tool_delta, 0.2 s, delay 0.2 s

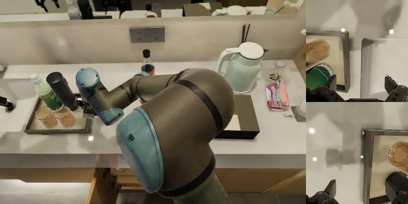R -305 784 517, -26 93 25, -97 -25 -4, 86. L -690 739 501, 26 93 26, -97 26 2, 86. Camera 864, -3 82 57, 100 4 0

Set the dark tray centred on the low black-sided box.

R490509512500501500453 L491486524500500500454
